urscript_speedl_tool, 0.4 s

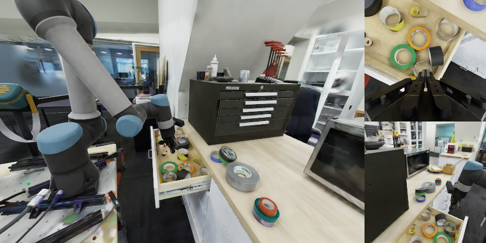R -43 390 580, 18 98 10, 67 -5 -74, 1. Camera 462, 1 36 93, 100 -2 0

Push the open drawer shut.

speedl(in_tool([-0.037, -0.269, 0.022, -0.08, 0.09, 0.46]), a=5)
rq_move(255)
